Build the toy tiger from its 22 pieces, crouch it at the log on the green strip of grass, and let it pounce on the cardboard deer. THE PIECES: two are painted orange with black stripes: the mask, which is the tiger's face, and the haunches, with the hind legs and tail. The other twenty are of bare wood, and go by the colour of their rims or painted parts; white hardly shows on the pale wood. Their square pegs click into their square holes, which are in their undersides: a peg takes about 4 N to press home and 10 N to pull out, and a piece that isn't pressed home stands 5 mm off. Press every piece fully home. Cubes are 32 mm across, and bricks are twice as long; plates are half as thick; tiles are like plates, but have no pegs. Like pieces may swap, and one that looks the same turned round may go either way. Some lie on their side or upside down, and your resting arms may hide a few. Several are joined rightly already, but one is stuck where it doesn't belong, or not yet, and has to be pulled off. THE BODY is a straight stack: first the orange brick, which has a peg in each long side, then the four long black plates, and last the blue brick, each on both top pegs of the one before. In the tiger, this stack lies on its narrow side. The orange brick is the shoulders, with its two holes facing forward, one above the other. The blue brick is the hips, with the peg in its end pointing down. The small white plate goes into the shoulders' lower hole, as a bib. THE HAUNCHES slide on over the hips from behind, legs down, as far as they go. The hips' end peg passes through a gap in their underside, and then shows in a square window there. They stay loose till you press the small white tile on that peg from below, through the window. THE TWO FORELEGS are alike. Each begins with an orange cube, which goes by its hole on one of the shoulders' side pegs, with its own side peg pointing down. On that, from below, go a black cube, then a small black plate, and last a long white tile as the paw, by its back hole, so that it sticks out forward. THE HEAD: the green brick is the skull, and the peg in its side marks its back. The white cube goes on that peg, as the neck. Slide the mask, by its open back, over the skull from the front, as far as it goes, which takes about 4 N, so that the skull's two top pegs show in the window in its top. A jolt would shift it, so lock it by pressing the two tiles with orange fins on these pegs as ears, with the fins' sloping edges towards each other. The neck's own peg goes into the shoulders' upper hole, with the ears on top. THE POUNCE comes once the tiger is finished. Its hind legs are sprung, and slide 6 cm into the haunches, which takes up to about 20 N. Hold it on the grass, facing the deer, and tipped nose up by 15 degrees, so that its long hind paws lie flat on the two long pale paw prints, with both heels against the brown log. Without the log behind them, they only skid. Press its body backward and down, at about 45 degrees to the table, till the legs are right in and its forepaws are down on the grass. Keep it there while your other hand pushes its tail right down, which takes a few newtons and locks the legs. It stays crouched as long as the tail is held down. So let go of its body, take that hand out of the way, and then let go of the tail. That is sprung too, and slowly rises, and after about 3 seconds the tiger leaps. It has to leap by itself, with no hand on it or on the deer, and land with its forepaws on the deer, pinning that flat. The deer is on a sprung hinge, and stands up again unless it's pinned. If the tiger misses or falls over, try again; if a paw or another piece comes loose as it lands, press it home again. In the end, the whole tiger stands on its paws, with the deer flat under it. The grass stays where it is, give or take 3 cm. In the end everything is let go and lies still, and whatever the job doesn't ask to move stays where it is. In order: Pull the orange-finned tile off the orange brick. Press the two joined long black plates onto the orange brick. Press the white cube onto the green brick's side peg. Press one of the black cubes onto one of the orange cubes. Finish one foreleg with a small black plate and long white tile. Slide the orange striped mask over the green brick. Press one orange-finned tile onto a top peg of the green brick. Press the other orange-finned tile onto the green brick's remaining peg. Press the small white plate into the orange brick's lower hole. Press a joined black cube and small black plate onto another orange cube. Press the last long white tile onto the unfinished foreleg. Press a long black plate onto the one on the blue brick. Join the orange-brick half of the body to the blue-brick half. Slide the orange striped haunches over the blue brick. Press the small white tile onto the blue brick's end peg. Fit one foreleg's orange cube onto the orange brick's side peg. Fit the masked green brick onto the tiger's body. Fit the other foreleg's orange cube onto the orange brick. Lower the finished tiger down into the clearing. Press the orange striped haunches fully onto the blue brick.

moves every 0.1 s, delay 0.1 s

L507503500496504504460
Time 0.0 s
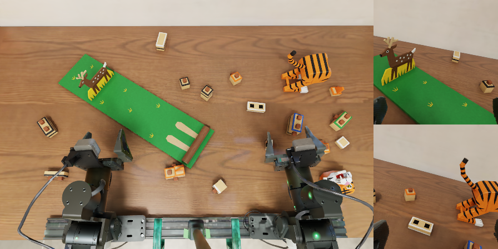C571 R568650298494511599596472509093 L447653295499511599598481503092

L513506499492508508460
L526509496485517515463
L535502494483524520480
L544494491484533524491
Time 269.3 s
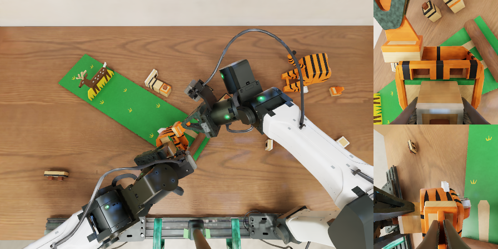C571 R497650301419558492532555578005 L488659286527561575546560435031

R499504502 L492502504502496502490
R509504497489490500495 L493502503501497502490
R519505493479480501495 L493502503501497502490
R515500499486482506495 L492503503501497503490
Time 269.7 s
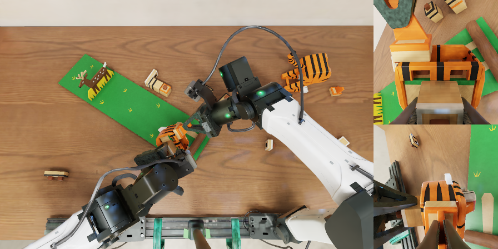C571 R501652296425561474531568567005 L488659286527560575547560435031

R508494512503488511495 L491504502501497503490
R503490512510495510495 L491504502501497503490
R500493510508498507495 L491504502501497504490
R498500508504500503495 L491505502500497504490
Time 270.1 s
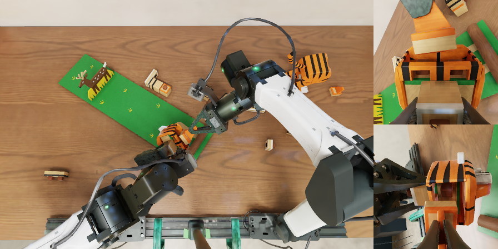C571 R502651297423554465519570569005 L488658287527559576548560436031

R496503507503501502495 L491506502500497504490
R496504505 L491506501500497504490
R497506503 L491506501500497504490
R498506500497501499495 L491506501500497504490
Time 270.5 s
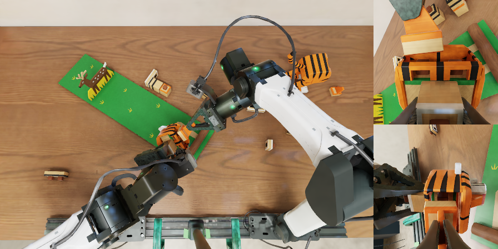C571 R500651299422554468516567573005 L488658287527559576548560436031

R500507499497501499495 L491506501500497504490
R501507500497502499495 L491506501500497504490
R502507500497502498495 L492506501500498503490
R502507500497502498495 L494506500499498503490
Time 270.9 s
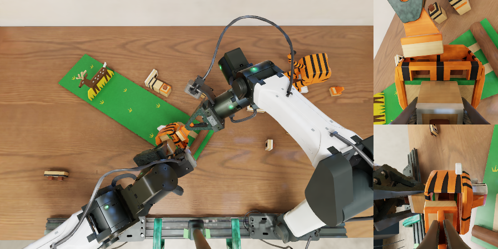C571 R499650299422553468516567573005 L487658287526559577548561437031

R502507500497501498495 L496505500
R503507500497501498495 L497503500
R503507500498501499495 L498503500
R502507501 L498503500
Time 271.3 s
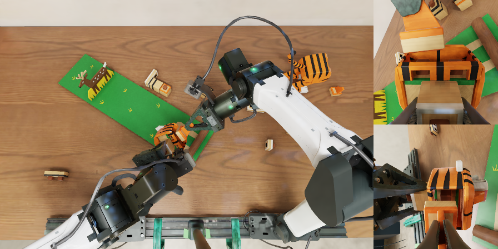C571 R499651299422553468516567572005 L486659287524559577548562437031

R502507501 L498502500
R502507500 L498503500
R503507500 L498502500
R503507501 L498502500
R503507500 L498502500
R503507500 L498502500
R503507500 L498502500
R503507500 L499502500
R503507501
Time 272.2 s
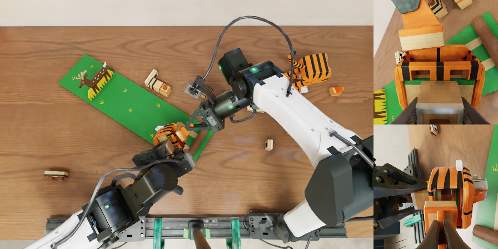C571 R499651299422553468516567572005 L486659287524560577548562437031

R502505501
R501504501
R501504501
R502504501
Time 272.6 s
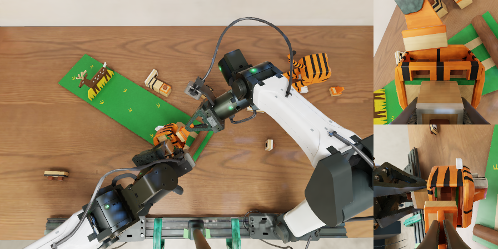C571 R499651298422553468517568572005 L486659287523560577547562437031

R502504501
R502504502
R502503502
R501503501
R501503501
R499502502500500500495
R497501503501499501495
R496502504502499502495
R495502505502498503495
R495503504
R495505503
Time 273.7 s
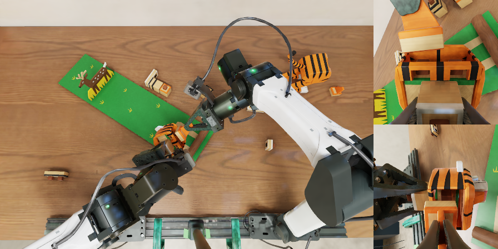C571 R499651299421553468515567573005 L486659287523560577547562437031

R495504503
R495503503
R496504502
R495505502
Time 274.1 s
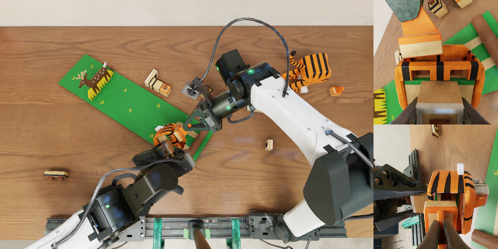C571 R498651299421552468513566574005 L486659287523560577547562437031

R495506501 L501499500500501499490
R495508500 L503497500
R496509499497500498495 L504496500500502498490
R497509498496500498495 L506495500501503497490
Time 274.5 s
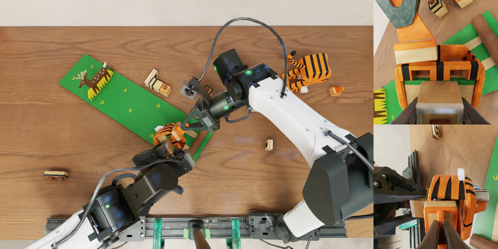C571 R496651299421552468512565575005 L486659287523560577547562437031

R498509499497500498495 L506495500501503497490
R498509499497500498495 L506495499501503497490
R498508499497500498495 L506495499501503497490
R498508499497500498495 L506495499501503497490
R498508499497500498495 L506495500501503497490
R498508499497500498495 L506495500501503497490
R498508499497500498495 L506495499500502498490
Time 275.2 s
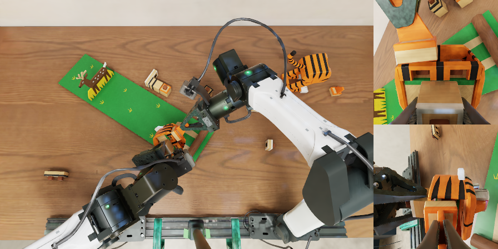C571 R496652299421552468513565575005 L486660287523560577548562437031

R498507499 L506494500500502498490
R499506499 L507493500501502497490
R499505499 L507492500501503497490
R499504499 L507491501501502496490
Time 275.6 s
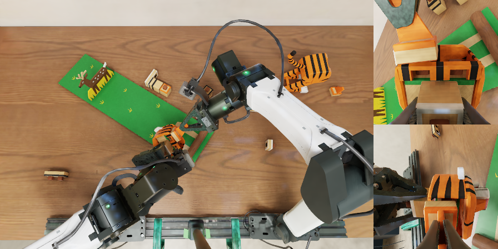C571 R496653299421551467513567573005 L485661287522561576547562437031

R500504499 L508491501501503496490
R500504499 L508491500501503496490
R500504499 L508491500501503496490
R500504499 L508491500502503496490
R500504499 L508491500502503496490
R500504499 L508491500501503496490
R500503499 L508491500501503496490
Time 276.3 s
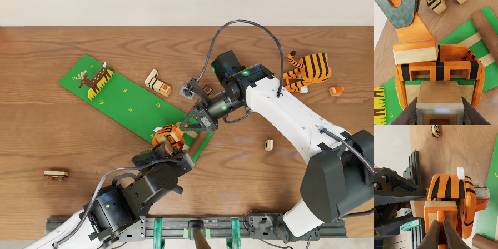C571 R495653299421551467513567573005 L485661287522561576547562437031

R500502499 L508490500502503496490
R500502499 L508490501502503496490
R500501499501499500495 L510491500501503496490
R500500500502498502495 L511491499501504495490
R501503503502499501495 L511489499501504494490
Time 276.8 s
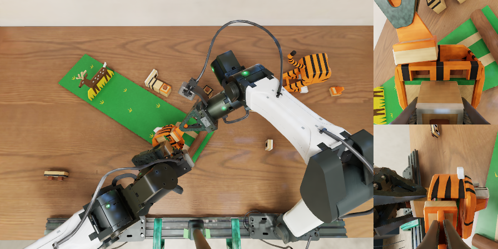C571 R495653299421552467513567573005 L485661287522561576547562437031

R502507506502499500495 L511488499501504494490
R504510509503500498495 L512485500502504494490
R506513512504501497495 L514481500503504493490
R506511512504501496495 L514480501503504492490
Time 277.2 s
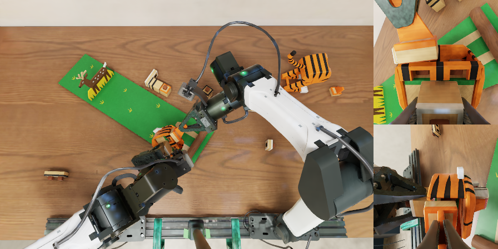C571 R495654299421551466512568573005 L485662286521562576546562436031

R506510511504501496495 L514480501503504492490
R504499515506502500495 L516491495499507494490
R501487519509502503495 L518502490496510496490
R502488518510505502495 L518502490496509495490
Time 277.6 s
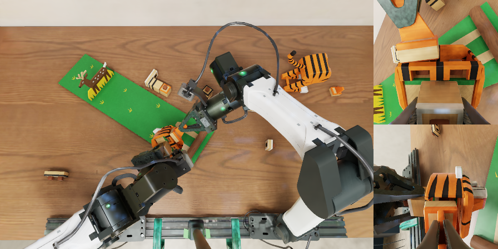C571 R495655299421551466512567573005 L485662286521562575547561436031

R502488517510508502495 L518501491496509495490
R503487510508510502495 L517500491497509496490
R505486504507512501495 L516499492497508496490
R505486502506513500495 L515495494498507496490
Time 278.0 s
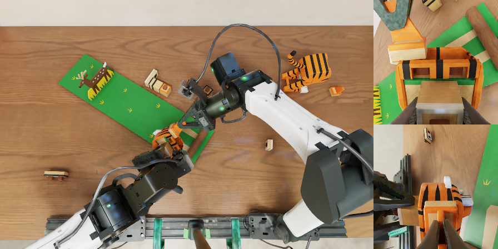C571 R494656302419552474514562577005 L485663286522563574547560435031

R504488499505513500495 L514493496499506496490
R500495488498507500495 L512485501503503495490
R495502478492502499495 L509477507506501494490
R493503475491498500495 L511472508506501493490
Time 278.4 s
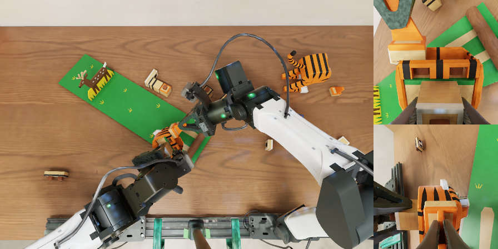C571 R495656302416553484522558579005 L485663286522563574546560435031

R492503472491496500495 L515468509507502491490
R491502478495496500495 L525464505507506487490
R490502483498496500495 L534461501506510484490
R488504479497494500495 L540454500507513481490
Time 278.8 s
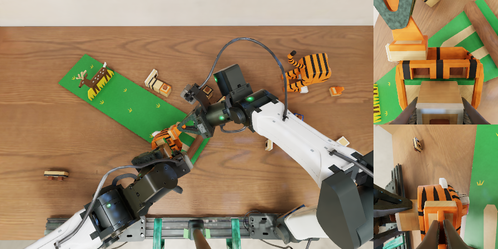C571 R494657301417553485525560576005 L484664285521565573546560434031

R487507475495493499495 L546446498508515479490
R488507475496493499495 L545447498508516480490
R488507476496493499495 L545447498508516480490
R492503481497494500495 L533459501507511485490
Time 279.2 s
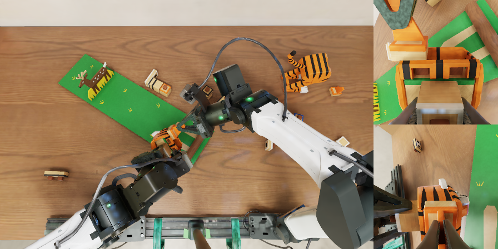C571 R494657301417553485525560576005 L484664285521565573547559435031

R495499486498496501495 L522471503506507491490
R497495490499497501495 L512480504506503495490
R500492494500499502495 L502488506505500500490
R501491495 L500490506505499500490
R502489496501499502495 L498492506505499501490
R502489496 L499492505504499501490
R502490497 L500492504504500501490
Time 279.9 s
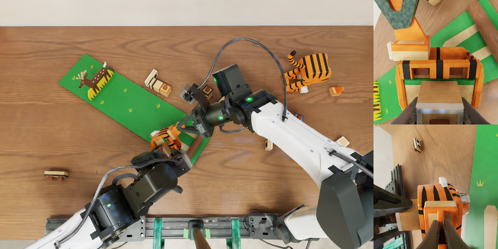C571 R494657301417553485525560576005 L484664286520564574547560436031

R502489497 L501492503503500500490
R502489498 L502493503503501500490
R502489498 L502493503503501500490
R502489498 L502493503503501500490
R502489498 L502493503503501500490
R502489498 L502493503503501500490
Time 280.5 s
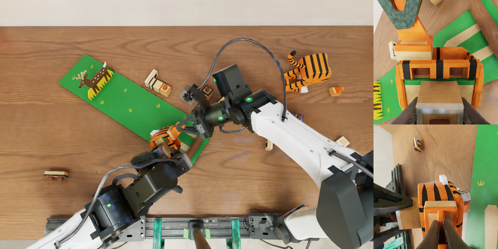C571 R494657301417553485525560576005 L483664286519564575547561436031

R502489498 L502493503
R502490498 L502493503
R501492499 L501494502
R500494499 L501496501
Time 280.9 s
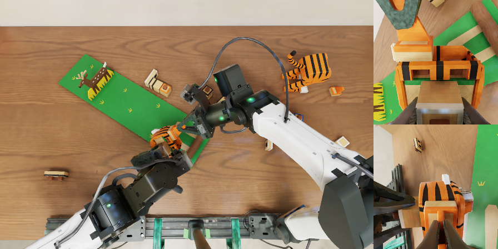C571 R494656300417553485525559577005 L484663286520563575546562437031

R500495499 L501496501
R500495499 L501496501
R500496499 L501497501
R500496499 L501497501
R500496499 L501497501
R500496499 L501497500
R500496499 L501497500
R500496499 L501497500
R500497499 L501497500
R500497500 L501497501
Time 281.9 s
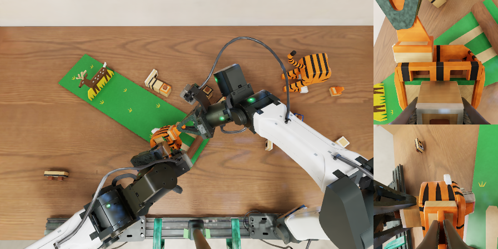C571 R494656300416553485524559577005 L484663287520562576546562437031

R500498500 L500498501
R501498500 L501498501
R500498500 L501498500
R502497500 L501498500
R503497501 L501498500
R504496501 L500498500
R504494502 L500498501
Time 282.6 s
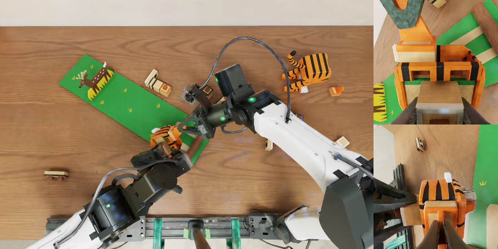C571 R494656300417553485524560576005 L484662287520562576546562437031

R503493502 L500498501
R502493503
R501493504
R501495507
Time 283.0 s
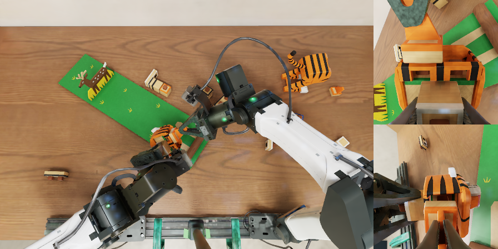C571 R495655298416552482522562575005 L484662287520561576547563438031

R501497508503502500495
R502498509503502499495
R502498509503502499495
R502498510504503499495
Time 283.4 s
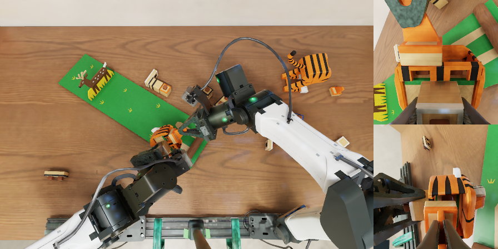C571 R495654297416550481520563575005 L484662287520561577547563438031

R502498510504503499495
R502498510504503498495
R502499510504503498495
R502499511504503498495
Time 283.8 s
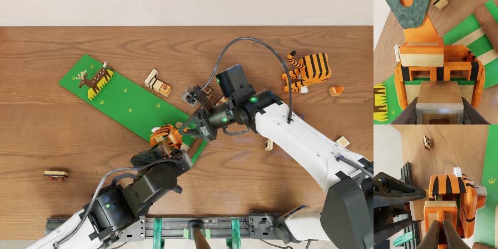C571 R495654297416550481520563575005 L484662287520561577547563438031

R502499511504503498495
R502499511504503498495
R502499511504503498495
R502499511504503498495
R502499510504503498495
R501499510503502499495
R501498508503502499495
R500497508503501500495
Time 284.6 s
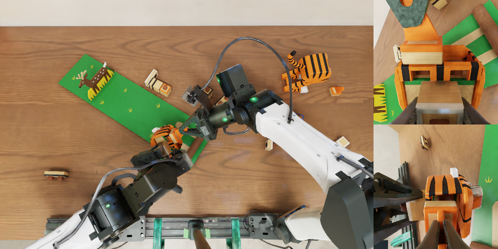C571 R495655298416552482522562575005 L484662287520562576546562437031

R500497507
R500497507
R500497507
R500497507
R500497507
R500498506
R499499503
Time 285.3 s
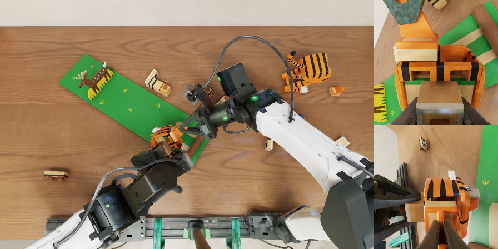C571 R495654299416552483522560577005 L484662287520562576547562437031

R499500502
R499501501
hold
R506496502 L496500496498502504490
R514492504 L493499491495504507490
R513486500513496500495 L486496482491509511490
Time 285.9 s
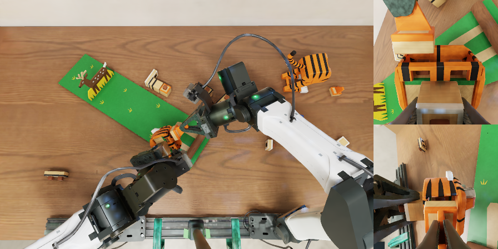C571 R498653300417553484524561575005 L482663285518565574543562435031

R508480495527490500495 L482492475488514514490
R502484487539484499495 L477490468483520516490
R500494485546482497495 L476491463479524518490
R500507483548481495495 L482494467472530516490
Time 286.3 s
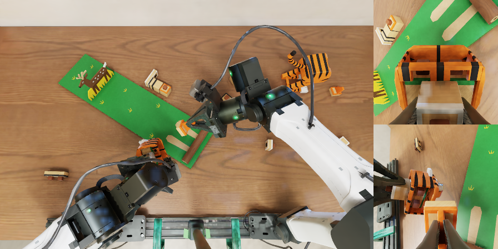C571 R500644300417555496514529595005 L471660275510582557523553419031

R502518481546481491495 L491497474467535514490
R504520483546482490495 L506498492465539503490
R505518485547482489495 L517501505463543493490
R506517486548483488495 L528499525469541481490
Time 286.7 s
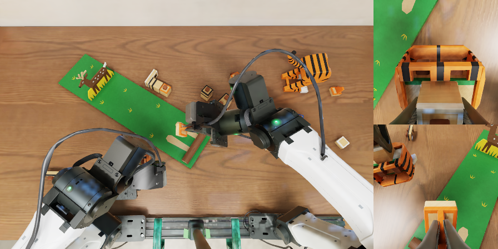C571 R499644295419557510496477597005 L466658274508598520499520402031

R507516487548484488495 L536496538476538473490
R508516488548485487495 L538499548484531470490
R509516489547486486495 L536503551488525471490
R509517491545488485495 L531509547491519473490
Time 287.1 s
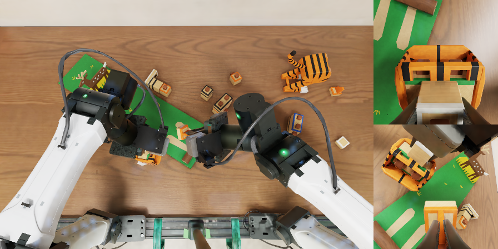C571 R500643291419553526481435574005 L473659290527596493477499403031

R510517492542490485495 L527512542492515475490
R510523494536492485495 L527507526494511480490
R509528495531494486495 L530501513496508483490
R508537495522496488495 L529494499498505487490
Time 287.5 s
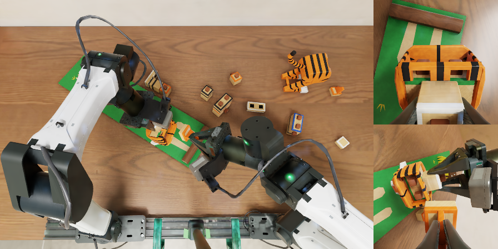C571 R502643289420544541469411534005 L479664305543588481466497406031

R507542495513498489495 L526491491498504490490
R506540495507499491495 L521494489498504493490
R505535494504499493495 L516495491498503494490
R504529494500500494495 L512495493498501495490
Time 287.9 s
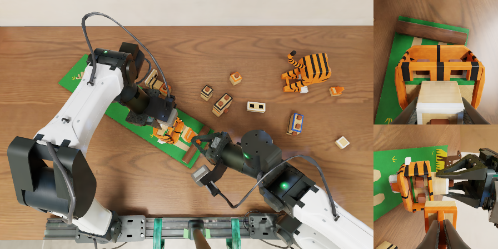C571 R503650289421540547462408514005 L484663305547586480463498407031

R503526494497500495495 L511496493498501495490
R502521494497500496495 L511496493498501496490
R502521494496500496495 L510496493498502496490
R502521494496500496495 L510496493499502496490
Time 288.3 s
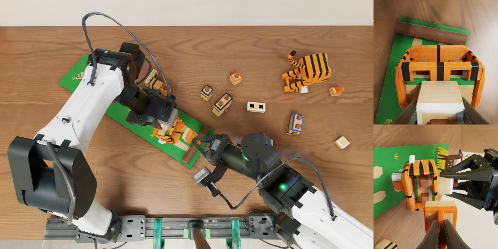C571 R504651289422540547461409513005 L484663305547586480464498407031

R502521494496500496495 L510496494499502495490
R502521494496500496495 L510496493498502496490
R502521494496500497495 L510496493499502496490
R502521494496500497495 L510496493499502495490
R502521494495500496495 L510497493498502496490
R502520494495500496495 L510497493498502496490
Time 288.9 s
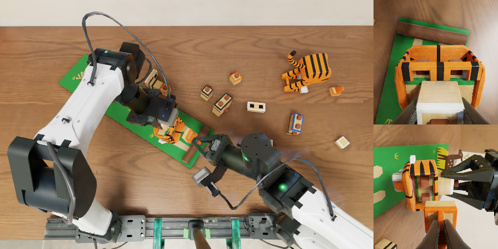C571 R504651289422540548461409512005 L484663305547586480464498407031

R501520494495500497495 L510496493498502496490
R501519494496500497495 L510497493498502496490
R501519494496500497495 L510497493498502496490
R501519494496500497495 L510497493498502496490
R501520494495500497495 L510497493498502496490
R501520494495500496495 L510497493498502496490
R501520494495500496495 L508497493498501496490
R501519494496500497495 L505498495499501497490
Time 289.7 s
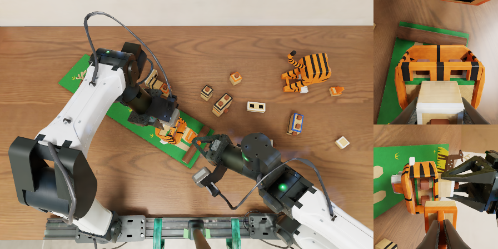C571 R504651289422540548461409513005 L486662305549585479463499407031

R501519494496500497495 L502499496
R501520494495500496495 L501500496
R502520494495500496495 L501500496
R501519494496500497495 L501500496
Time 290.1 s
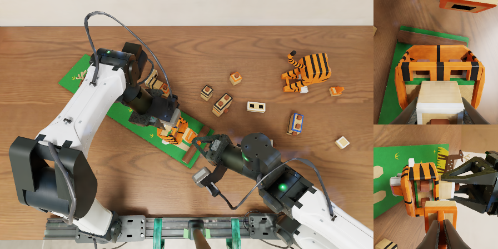C571 R504651289422540548461409513005 L486662305550584479463499407031

R501519494496500497495 L500500496
R501519494496500497495 L500500496
R501519494496500497495 L500500496
R501519494496500497495 L500500496
R501520494495500496495 L500500496
R502520494495500496495 L500500496
R502517496496501497495 L500501497
R502516496496501497495 L500501497
R502517496496500497495 L500501497
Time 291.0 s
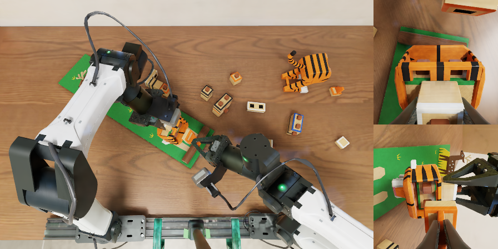C571 R504652288422541547460409513005 L486662305550584479463499407031

R501515496496500497495 L500501497
R502515496496500497495 L500501497
R502515496496500498495 L499501497
R501515496496500498495 L499500498
R501515496496500497495
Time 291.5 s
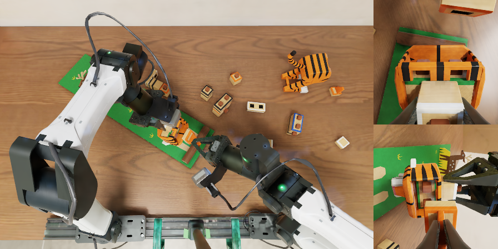C571 R504652288422541547460409513005 L486662304550584478462498407031

R501515496496500498495
R501514496496500498495
R501515496496500498495
R501515496496500498495
R501515496496500498495
R501515496496500497495
R501514496496500498495
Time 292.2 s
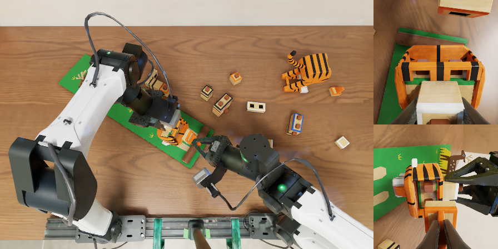C571 R504653288422541547460409513005 L486662304550584478462499407031

R501511496497500498495
R501510497497500498495
R501510497497500498495
R501509497497500499495
R501509497497500499495
R501510497497500498495
R501509497497500498495
R501509497497500499495
R501509497497500499495
R501509497497500499495
R501509497497500499495
R501509497497500499495
R501509497497500499495
R501509497497500499495
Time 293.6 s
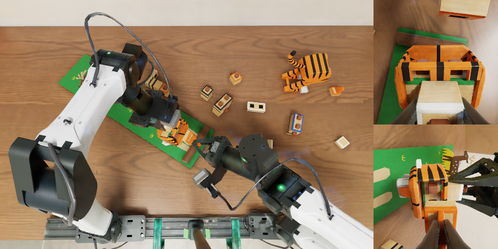C571 R504654288422542547459410514005 L486662304550584478462499408031

R500506498
R500504498
R499502499
hold
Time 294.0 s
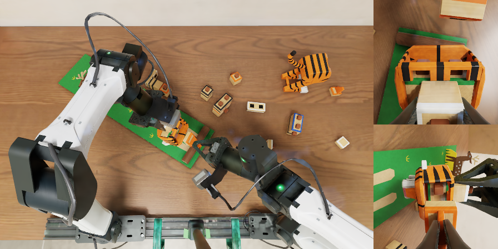C571 R504656288423544546459410516005 L486662304550584478462499408031

hold
hold
hold
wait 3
L503500498499500500490
